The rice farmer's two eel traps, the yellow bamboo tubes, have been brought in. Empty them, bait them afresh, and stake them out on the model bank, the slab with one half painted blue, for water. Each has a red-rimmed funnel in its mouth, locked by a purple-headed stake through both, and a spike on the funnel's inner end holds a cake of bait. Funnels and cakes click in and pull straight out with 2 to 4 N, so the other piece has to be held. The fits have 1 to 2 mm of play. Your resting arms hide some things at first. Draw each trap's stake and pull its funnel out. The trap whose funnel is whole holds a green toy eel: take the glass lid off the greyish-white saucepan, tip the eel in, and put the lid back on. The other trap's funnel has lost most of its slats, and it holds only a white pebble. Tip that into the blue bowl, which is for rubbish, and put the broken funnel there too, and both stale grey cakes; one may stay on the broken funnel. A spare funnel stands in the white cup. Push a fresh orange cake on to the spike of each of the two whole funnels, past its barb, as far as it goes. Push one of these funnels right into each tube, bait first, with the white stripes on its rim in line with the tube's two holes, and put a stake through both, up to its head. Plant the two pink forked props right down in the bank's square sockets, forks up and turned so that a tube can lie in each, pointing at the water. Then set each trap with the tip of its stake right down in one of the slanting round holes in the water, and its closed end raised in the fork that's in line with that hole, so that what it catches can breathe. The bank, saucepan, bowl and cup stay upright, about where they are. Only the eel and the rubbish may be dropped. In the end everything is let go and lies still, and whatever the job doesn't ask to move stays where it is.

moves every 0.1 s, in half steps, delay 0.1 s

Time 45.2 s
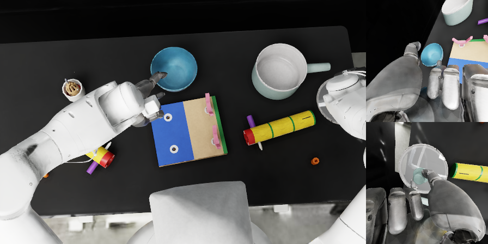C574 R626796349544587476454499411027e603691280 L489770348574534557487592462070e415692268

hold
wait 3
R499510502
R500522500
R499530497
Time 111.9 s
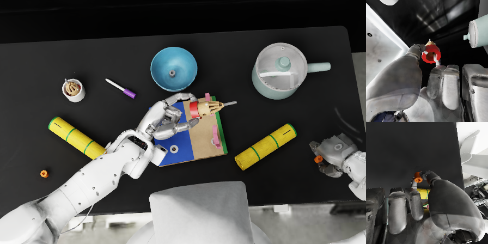C574 R604808305502600499514499401016e619685261 L510763328599485506498528596045e409749247

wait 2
R497500503499502502500e503502499
R483500510497504507500e504506500
R462498519496508514500e507512499
R442496526494512519500e510516498
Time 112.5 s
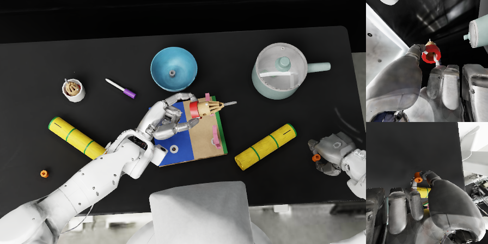C574 R600808307496600498510498401016e620686261 L510763328599485506498527596045e409749247

R426490532491516527500e512522498
R414482536491518533500e512524496
R401470539488518538500e516526494
R392454542488518545500e516528492
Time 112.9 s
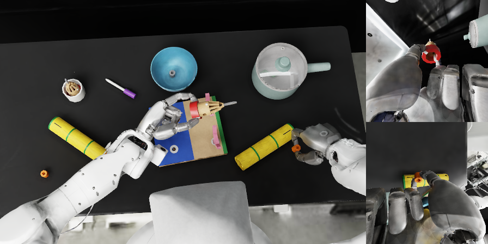C574 R584805313476597493500493400016e622690260 L510763328599485506498527596045e409749247

R389436543488518551500e515528491
R392418542486516555500e515528489
R399402540487512557500e516528487
R410390539489510558500e514526486
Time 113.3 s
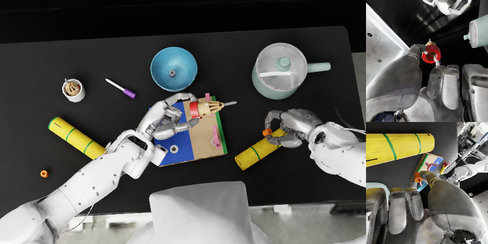C574 R558788323435575489493480402016e625696258 L510763328599485506498527596045e409749247

R426384537490508556500e512524486
R441384532494506552500e512522488
R457390525496504546500e510518487
R473404519497502540500e508514490
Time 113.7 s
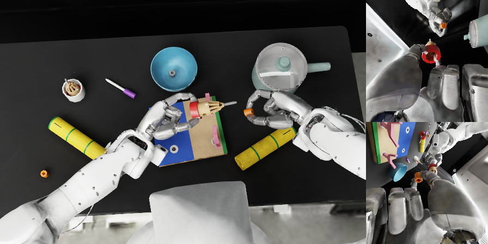C574 R545766329413548489497473404016e628700256 L510763328599485506498527596045e409749247

R486428514499502530500e506510492
R492458508499500517500e504508495
R497486503e501504498
hold
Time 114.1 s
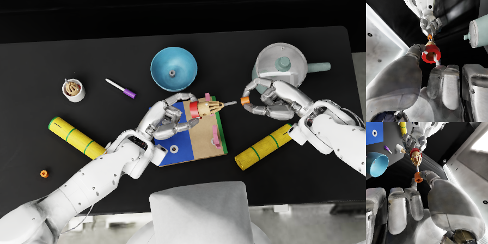C574 R541754332406531489502471404015e629702255 L510763328599485506498527596045e409749247

hold
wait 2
R496502500 L506498502
R491502501503502499500 L510498502
R494502500 L506498500
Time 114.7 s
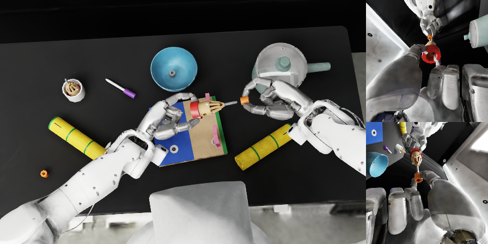C574 R541754332405531489501472404015e629702255 L511763328599484506498527596045e409749247

R494504500 L506498500
R492504499 L508498501
R494502500 L508498501
R494502500e503510499 L506500500
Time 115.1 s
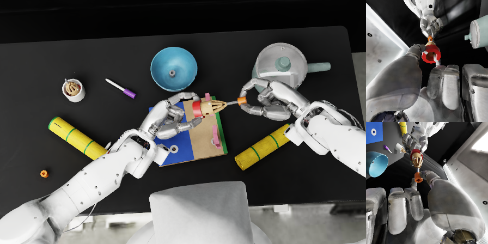C574 R539754332406531490501472404015e628702256 L512762328599484506498527596045e410750248

R494502500e503512499 L506500500
R494504498 L508498501
R494504498 L508498501
R492504499 L508498501
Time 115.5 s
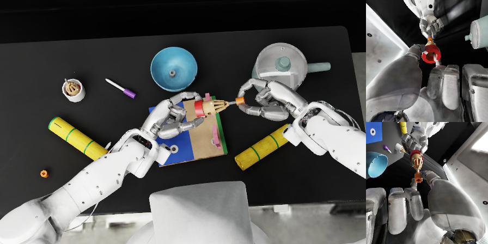C574 R538755332406531490501472404015e628703256 L514762328599485506498527596045e410750248

R492502499 L506498500
R494502500 L506498500
R494502500 L508498501
R492502499 L508498501
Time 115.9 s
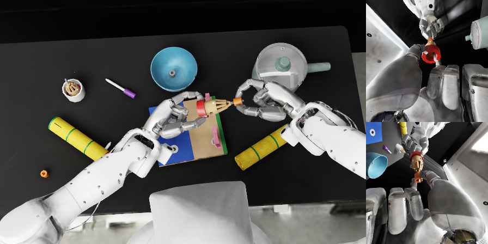C574 R537755331406531490501472404015e628703257 L515761328599485506498527596045e411750249

R492502499 L508498501
R496502498e503510499 L504500502
Re504510495
hold
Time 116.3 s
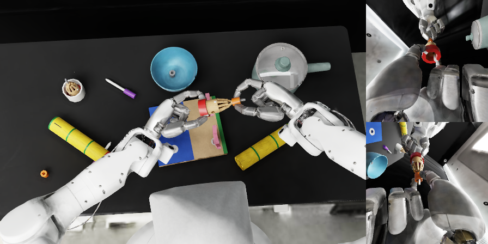C574 R536755332405531490501472404015e628704257 L516761329599485506498527596045e411750249

hold
hold
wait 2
R498500499500500500540
R498500499500500500540
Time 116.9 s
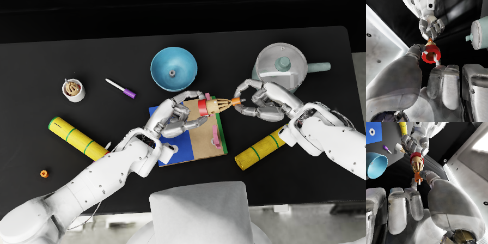C574 R536755331406531490501472404029e628704257 L516761329599485506498527596045e411750249

R500500500500500500540
R502500501500500500523
R502500501500500500512
hold
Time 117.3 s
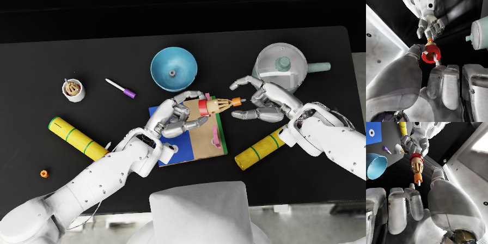C574 R536755331406531490501472404068e628704257 L516761329599485506498527596045e411750249

hold
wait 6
R500508500502500496500e498498504
R502526496505496487500e494494508
R506550492510492476500e489488515
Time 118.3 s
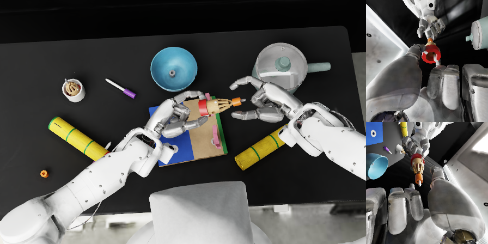C574 R536758331407535489501474403069e627703258 L516761329599485506498527596045e411750249

R514570488516488468500e485482522
R522586483519484458500e480478527
R532594481524478453500e475474529
R543594479527472451500e472470532
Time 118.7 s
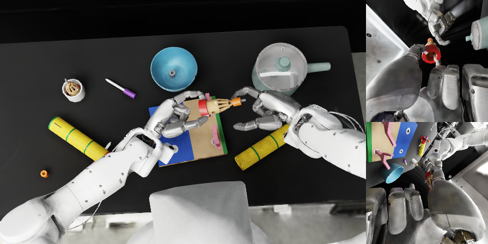C574 R540773328420559486506485401069e624700262 L516761329599485506498527596045e411750249

R556590475528468449500e471468529
R568582476528466449500e470466526
R575572477524464452500e468468526
R576558478520464456500e469470522
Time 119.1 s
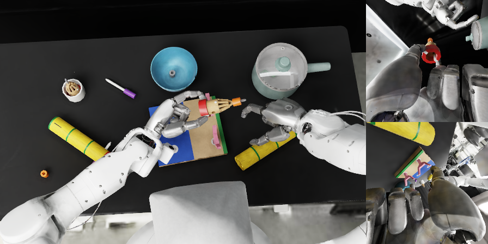C574 R553791323452587485527499404069e618694268 L516761329599485506498527596045e411750249

R575544481518464462500e471472518
R566530486515470469500e474478515
R550520490509478478500e481482509
R530510495505486487500e489490506
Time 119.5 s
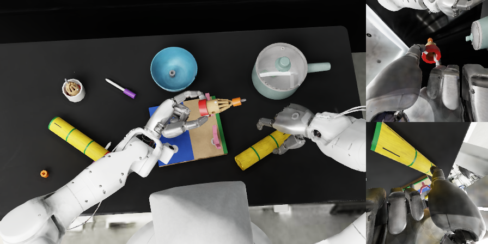C574 R568799320480597488549500413069e612689272 L516761329599485506498527596045e411750249

R512502498502494494500e495496502
hold
hold
hold
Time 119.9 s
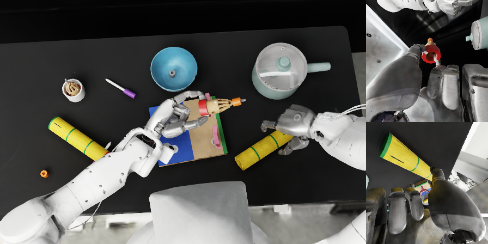C574 R570800319484598489553499415069e611688273 L516761329599485506498527596045e411750249

hold
R498512499
R494524498
R493528495
R495528496
R496524498
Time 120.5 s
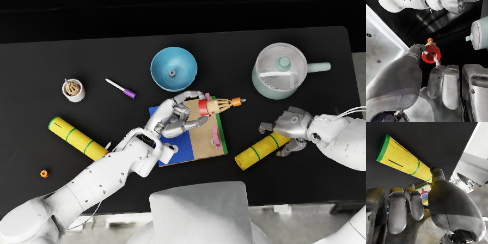C574 R570805319484598489553499415069e610691275 L516761329599485506498527596045e411750249

R494524498
R495526496
R495526496
R494524498
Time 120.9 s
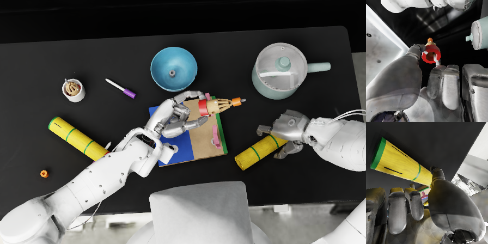C574 R569810318484598489553499415069e609694277 L516761329599485506498527596045e411750249

R494522498
R497514497
R500504500500500500466
R499500502500500500466
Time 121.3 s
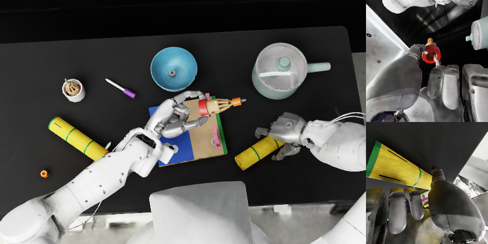C574 R568814318484598489553499415061e609697279 L516761329599485506498527596045e411750249

R500500500500500500486
hold
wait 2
R500488500500500500506
R500476500
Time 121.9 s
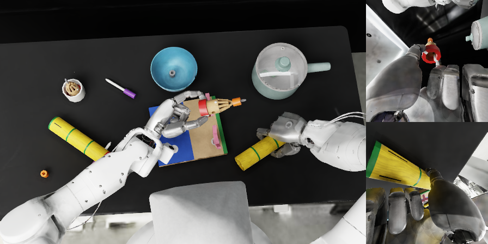C574 R568813318485598489553499415045e609696279 L516761329599485506498527596045e411750249

R499470502
R499470502
R500472500
R500472500
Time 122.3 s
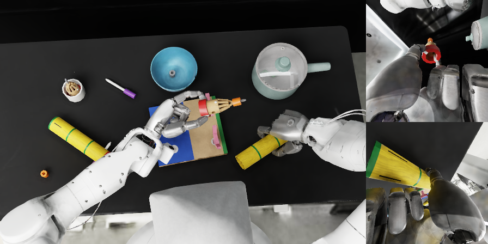C574 R568807318485598489553499415045e609692276 L516761329599485506498527596045e411750249

R500478500
R499490502
R500498500
hold
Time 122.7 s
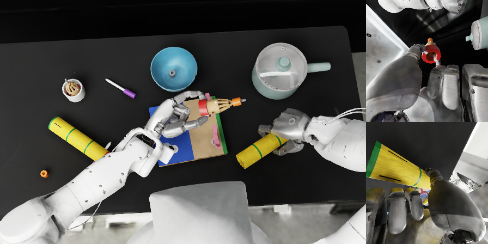C574 R568804318485598489553499415045e610689275 L516761329599485506498527596045e411750250

hold
L501500498502502505500e497494503
L501500492510502517500e488480508
L499502487523502533500e478462511
L491502485533502546500e469444513
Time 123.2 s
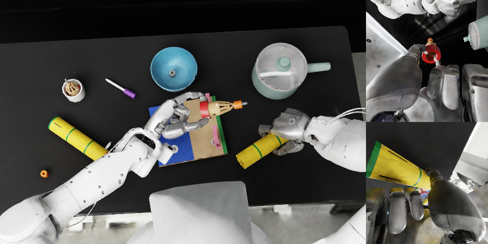C574 R568804318485598489553499415045e610689275 L517762326600498504497519598045e409745251

L477498488539500553500e463432511
L462492493545498553500e462424504
L452486495548496550500e462422497
L449478498549494544500e465426490
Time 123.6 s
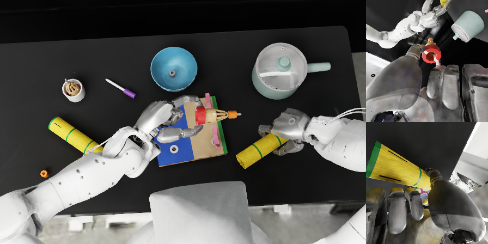C574 R568804318485598489553499415045e610689275 L511762324595531508495489599045e402733252

L449470498546492536500e468434483
L455466499538492529500e473444480
L464470498529494519500e482458482
L479480498518498509500e489476489
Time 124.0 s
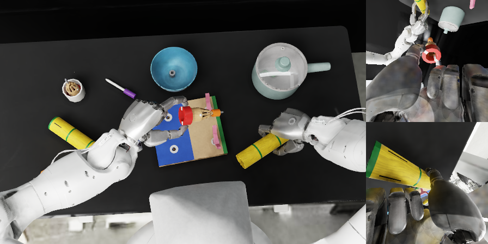C574 R568804318485598489553499415045e610689275 L501756323583549526497456590045e396720249

L491492501507500505500e495492496
hold
hold
hold
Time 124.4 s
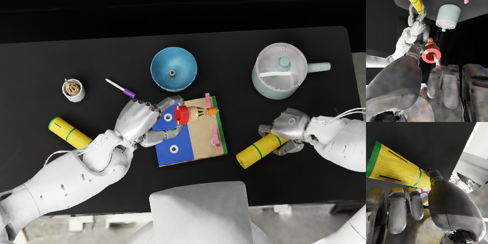C574 R568804318485598489553499415045e612691273 L500755323582550528498454589045e395718248

hold
R486494507505504509500e511508494
R454474527515516528500e536526476
R429440551526532547500e560544454
R432406569533542557500e572556437
R459384578535546558500e567560428
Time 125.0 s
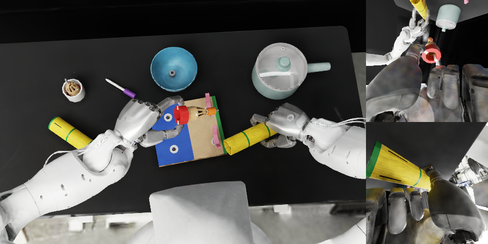C574 R556792327456589511531527409045e620697266 L500755323582550528498454589045e395718248

R489388569530544549500e554552433
R507424542519530532500e533534453
R506470516508512512500e512514481
R501494503
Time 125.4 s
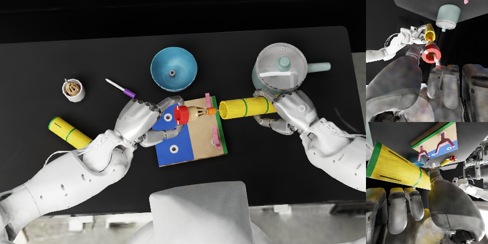C574 R555776337441573535502544410045e628705257 L500755323582550528498454589045e395718248

hold
hold
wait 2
R496498498 L506502502
R490496498 L510504506499500497500
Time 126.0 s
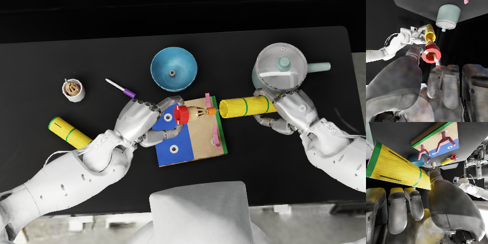C574 R554776337441573535502545411045e628705256 L500755324582550528498454589045e396718248

R484494498 L517506507
R478492495e504512495 L522508505
R478490495e506516492 L522506505
R489496495 L514504502
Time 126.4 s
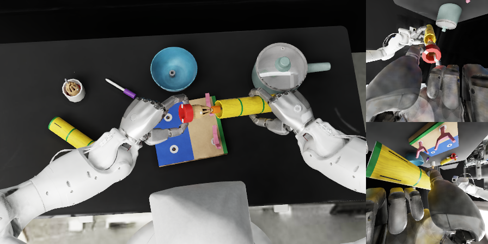C574 R551774336441573535502545411045e628705256 L503757325583549528498454589045e397719251

R488496497 L513506501
R486496496 L514506504
R484494496 L516506502
R486494496e504510495 L514506502
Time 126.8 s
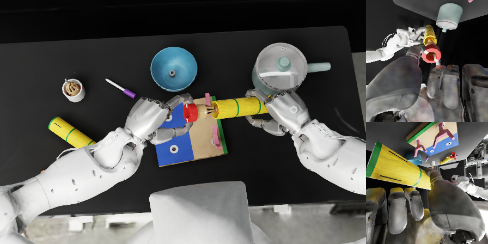C574 R548773335441573535502544410045e629706256 L506758326583549528498454589045e399721253

R488494497e504512495 L512504503e506516502
R494500498 L508502501e503516499
R494498500 L506506500
R492496499 L508504501
